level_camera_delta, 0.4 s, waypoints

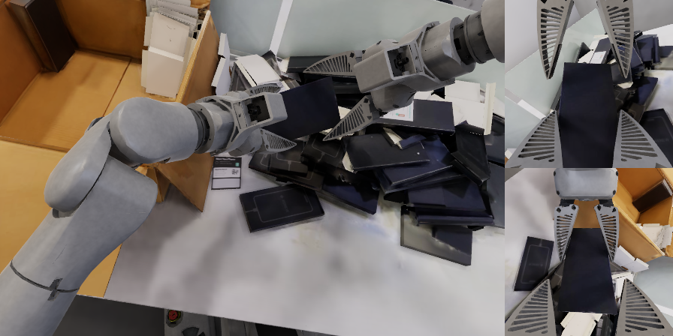R 203 403 365, -39 88 28, -37 -43 83, 119. L 142 453 362, 67 50 55, 35 43 -83, 103. Camera 686, 16 87 47, 98 -18 0

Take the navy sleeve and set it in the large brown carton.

R535449503501491487501 L447486497499492496469
